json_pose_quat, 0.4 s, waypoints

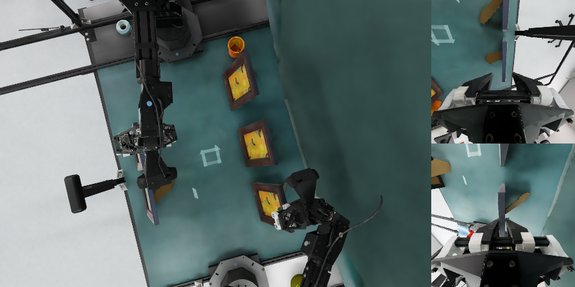R 192 -212 169, -32 1 -95, 95 -1 -32, 13. L -151 86 230, -35 1 -94, -94 1 35, 51. Camera 36 2 940, 1 4 -100, 97 -26 0
{"right": {"position": [0.192, -0.212, 0.169], "rotation": [0.115, -0.701, -0.695, 0.112], "gripper": 0.013}, "left": {"position": [-0.151, 0.086, 0.230], "rotation": [0.123, 0.693, -0.698, -0.131], "gripper": 0.051}}

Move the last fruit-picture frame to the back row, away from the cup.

{"right": {"position": [0.192, -0.215, 0.168], "rotation": [0.121, -0.702, -0.693, 0.114], "gripper": 0.000}, "left": {"position": [-0.154, 0.084, 0.227], "rotation": [0.122, 0.691, -0.700, -0.132], "gripper": 0.052}}
